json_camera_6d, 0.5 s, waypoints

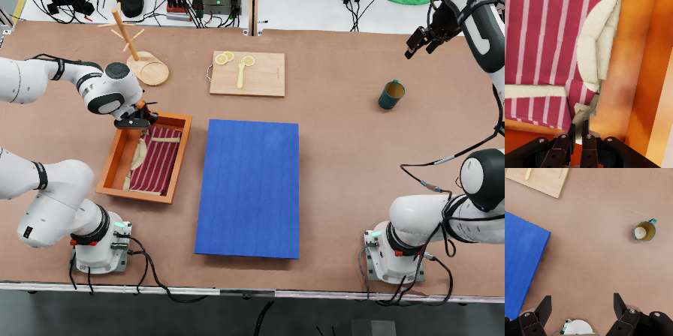R 477 -329 1000, -18 42 89, 90 -28 32, 79. L -427 -169 1386, -4 38 93, -100 -2 -4, 12. Camera 1282, 2 -40 -92
{"right": {"position": [0.477, -0.329, 1.000], "rotation": [-0.385, -0.861, 0.333, 0.905, -0.281, 0.320], "gripper": 0.079}, "left": {"position": [-0.427, -0.169, 1.386], "rotation": [-0.003, 0.926, -0.377, -0.999, -0.019, -0.040], "gripper": 0.012}}

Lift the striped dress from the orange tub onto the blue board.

{"right": {"position": [0.477, -0.330, 1.000], "rotation": [-0.385, -0.861, 0.333, 0.905, -0.281, 0.320], "gripper": 0.079}, "left": {"position": [-0.427, -0.169, 1.387], "rotation": [0.002, 0.926, -0.377, -0.999, -0.014, -0.039], "gripper": 0.000}}
